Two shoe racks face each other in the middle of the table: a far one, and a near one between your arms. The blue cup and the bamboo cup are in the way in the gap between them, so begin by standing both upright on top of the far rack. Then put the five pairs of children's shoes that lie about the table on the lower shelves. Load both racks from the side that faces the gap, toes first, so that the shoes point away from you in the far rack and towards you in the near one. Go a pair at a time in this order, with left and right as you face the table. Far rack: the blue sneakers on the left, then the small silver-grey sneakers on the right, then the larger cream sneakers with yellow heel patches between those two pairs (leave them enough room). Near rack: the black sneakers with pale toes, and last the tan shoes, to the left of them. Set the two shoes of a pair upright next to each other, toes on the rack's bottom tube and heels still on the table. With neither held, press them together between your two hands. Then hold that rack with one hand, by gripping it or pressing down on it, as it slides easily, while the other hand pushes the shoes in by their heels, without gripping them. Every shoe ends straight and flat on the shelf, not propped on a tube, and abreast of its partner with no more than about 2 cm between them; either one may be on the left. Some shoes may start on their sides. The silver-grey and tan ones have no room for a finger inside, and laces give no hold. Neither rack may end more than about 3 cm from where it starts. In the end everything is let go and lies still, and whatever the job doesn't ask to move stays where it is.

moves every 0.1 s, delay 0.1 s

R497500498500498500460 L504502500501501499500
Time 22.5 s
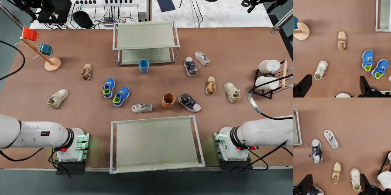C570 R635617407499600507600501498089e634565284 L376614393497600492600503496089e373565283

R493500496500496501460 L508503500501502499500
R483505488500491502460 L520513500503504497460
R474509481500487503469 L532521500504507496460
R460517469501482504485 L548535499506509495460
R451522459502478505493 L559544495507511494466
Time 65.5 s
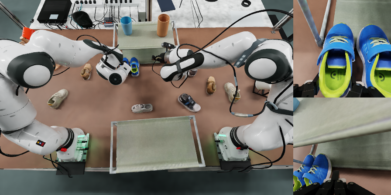C570 R506705408445567549583552521000e606596324 L450728393496578562600500506055e397584313

R496503497 L499500499499500500514
R493506494 L499500499499500500513
R483517490500500501500 L499500499499500500513
R474527488499499501500 L499500499499500500510
R462542493 L500497495
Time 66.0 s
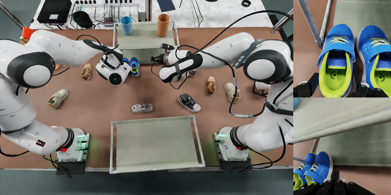C570 R504706405444568548582553521000e603598324 L450728393496578563600499506068e397584313

R452553502 L500493492
R452552516502501500500 L500482484
R455548526503502500500 L500472476
R466535528503502500500 L498461474499500499500
R475523527503501500500 L494452474498501499500
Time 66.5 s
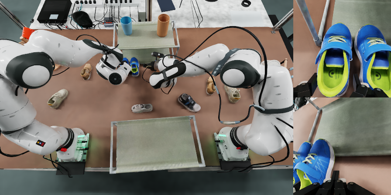C570 R489723403444568547582553520000e591611325 L452726392498579562600498506067e396583311

R485511521 L481443486496502496500
R492503516 L470437497493504492500
R496499511 L454444513490505488460
R498498507 L443452525489506484460
R498499504 L444473526491505484460
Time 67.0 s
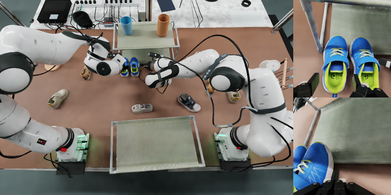C570 R485727408445567550582553521000e585620325 L448709393511582556599486501060e388575303

L453491523493505485460
L471504515495504489464
L488511512497505491473
L499517512498504492483
L503520513499503491500
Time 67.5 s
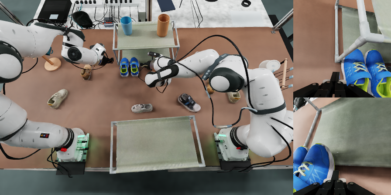C570 R484727409445567549583552522000e585620325 L430707400527584548596471497000e374578309

L504527517500502489500
L503535520501502488500
L511542518501501489500
L520546515500500490500
L525537511500500492500
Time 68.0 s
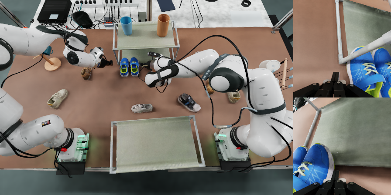C570 R484727409445567549583552522000e585620325 L428721404536581547593462495000e356590321

L527525508501500495500
L521508507502500497500
L514495507503501498500
L507489506503501500500
L504487505503501500500
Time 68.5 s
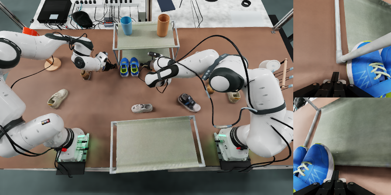C570 R484727409445567549583552522000e585620325 L434730406539580546591458496000e350603329

L504489502
L504489501
L503491500
L499493500
L497496500
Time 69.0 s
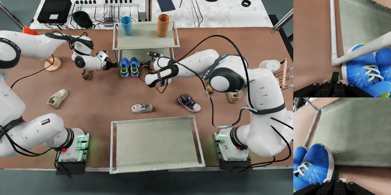C570 R484727409445567549583552521000e585620325 L436728406540579547590457494000e350602329

L496498499
L496499498
L497499497
L498500496
L499500496
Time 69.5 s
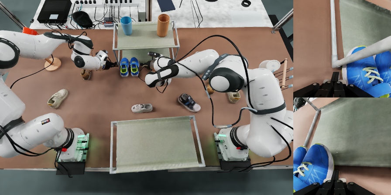C570 R484727409445567549583552521000e585620325 L435727407540578547590457494000e349602328

L499500497
hold
hold
hold
hold
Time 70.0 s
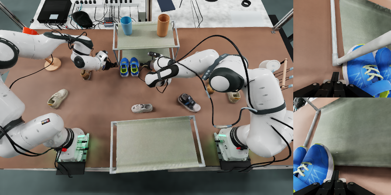C570 R484727409445567549583552521000e585620325 L435727406539579548591458494000e349601328

hold
R498500500 L503501500
R497500500 L505501501
R493500499 L508501501
R490500499 L511501501
R486500499 L514501501
R484500500 L516502502
R483500502 L518503502
R483500504 L519503503
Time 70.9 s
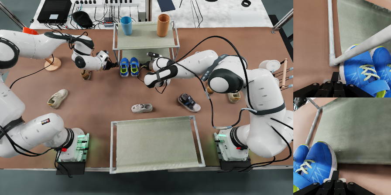C570 R481727408444568548582552521000e583620324 L437726406540578548591459493000e350601328

R485500505 L517503504
R487500505 L515503505
R490500505 L511503506
R492501505 L509502506
R493501504 L507502506
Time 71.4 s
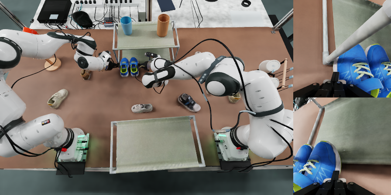C570 R479727408445567549582552521000e581621322 L440726405539578548591459492000e352601329

R493502504 L507502507
R493502504 L507502507
R493502504 L507502507
R499500503 L501502506
R505499502 L494502503
